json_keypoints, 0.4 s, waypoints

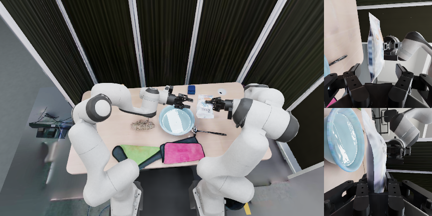R 497 -284 231, 25 95 -20, 8 18 98, 27. L 491 -166 244, -19 -97 -15, -3 -15 99, 68. Camera -169 27 1186, 56 -1 -83, -2 -100 -1
{"right": {"points": [466.2, -398.1, 254.4, 494.9, -288.7, 207.9, 498.5, -280.1, 254.0]}, "left": {"points": [513.2, -49.1, 262.1, 489.2, -172.0, 287.7, 492.1, -159.2, 200.8]}}

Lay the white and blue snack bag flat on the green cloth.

{"right": {"points": [470.1, -401.8, 238.8, 500.7, -285.9, 214.8, 500.1, -285.5, 261.6]}, "left": {"points": [510.9, -114.0, 235.6, 488.8, -231.6, 280.4, 488.6, -232.2, 192.4]}}
